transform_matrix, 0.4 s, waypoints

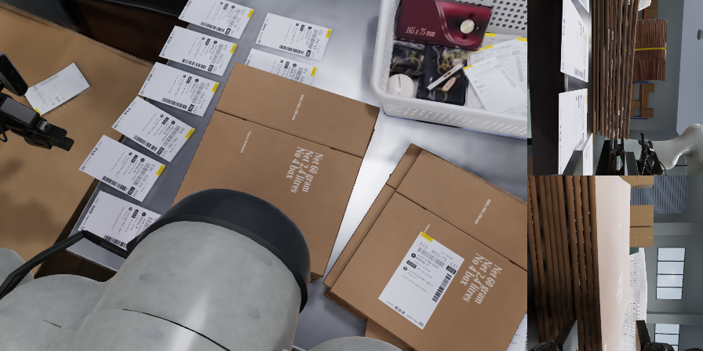R 193 47 79, 99 -10 -8, 8 0 100, 46. L 303 415 46, 2 -100 -5, 0 -5 100, 34. Camera 68 -68 852, 35 16 -92, 38 -92 -1
right matrix: 0.102 0.077 0.992 0.193 0.995 -0.001 -0.102 0.047 -0.007 0.997 -0.077 0.079; gripper: 0.046
left matrix: 1.000 0.003 0.016 0.303 0.016 -0.047 -0.999 0.415 -0.002 0.999 -0.047 0.046; gripper: 0.034

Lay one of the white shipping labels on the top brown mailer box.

right matrix: 0.093 0.070 0.993 0.212 0.996 -0.004 -0.093 0.048 -0.003 0.998 -0.071 0.071; gripper: 0.045
left matrix: 1.000 0.004 0.015 0.315 0.015 -0.048 -0.999 0.408 -0.003 0.999 -0.048 0.004
